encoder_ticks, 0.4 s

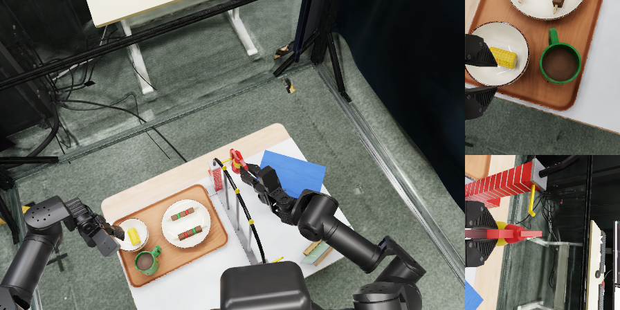R joints -19 -36 40 -114 -49 35 -22, 536 -38 166, 76 42 -50, 49 -87 0, 12. L joints -56 80 -70 -88 -19 -44 -64, 350 418 119, 1 -13 -99, -58 81 -11, 29. Camera 17 39 1359, 44 -3 -90, -11 -99 -2
1835,1641,2507,756,1496,2444,1797,12,1416,2954,1247,1049,1832,1549,1323,29

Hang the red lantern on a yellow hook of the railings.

1844,1658,2495,757,1512,2455,1802,0,1431,2990,1247,1021,1783,1554,1389,28
